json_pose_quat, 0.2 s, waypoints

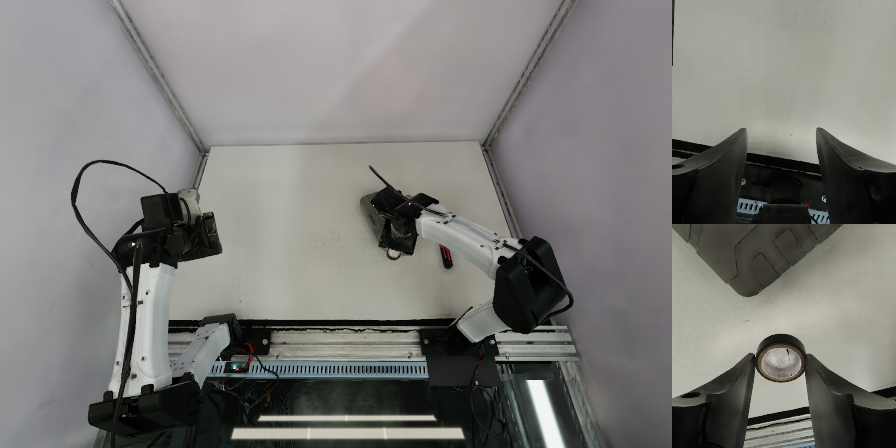R 241 -147 92, 30 -10 -95, -30 -95 1, 41. L 194 345 205, 56 12 -82, 21 -98 0, 55. Camera -120 2 851, 51 2 -86, 0 -100 -3
{"right": {"position": [0.241, -0.147, 0.092], "rotation": [0.029, 0.975, -0.149, 0.159], "gripper": 0.041}, "left": {"position": [0.194, 0.345, 0.205], "rotation": [0.030, -0.949, -0.101, -0.296], "gripper": 0.055}}

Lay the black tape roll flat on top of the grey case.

{"right": {"position": [0.297, -0.153, 0.121], "rotation": [0.067, 0.936, -0.310, 0.152], "gripper": 0.000}}
